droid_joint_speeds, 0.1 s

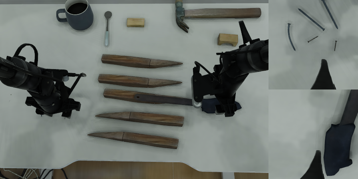R joints 15 126 -56 -1 23 -79, 310 -211 63, -1 1 -100, 99 10 -1, 69. L joints -11 121 -46 4 19 -10, 278 241 55, 0 0 -100, -12 -99 0, 49. Camera -5 0 842, 41 3 -91, 0 -100 -3

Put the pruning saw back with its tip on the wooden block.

[-0.01, 0.34, -0.02, -0.04, -0.32, 0.04, 0.30, 0.00, 0.00, 0.00, 0.00, 0.00, 0.00, 0.51]
